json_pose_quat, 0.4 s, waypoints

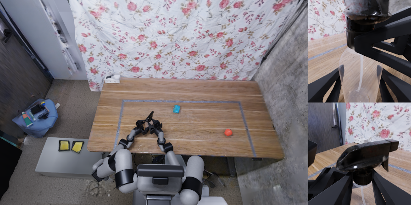R 461 70 130, 80 60 1, 60 -80 1, 31. L 467 74 76, 60 -80 0, -80 -60 -2, 55. Camera -148 17 1298, 55 2 -83, 3 -100 0
{"right": {"position": [0.461, 0.070, 0.130], "rotation": [0.223, -0.668, -0.226, -0.673], "gripper": 0.031}, "left": {"position": [0.467, 0.074, 0.076], "rotation": [0.311, 0.629, -0.321, 0.636], "gripper": 0.055}}

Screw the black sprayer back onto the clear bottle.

{"right": {"gripper": 0.026}, "left": {"rotation": [0.311, 0.629, -0.320, 0.637], "gripper": 0.014}}
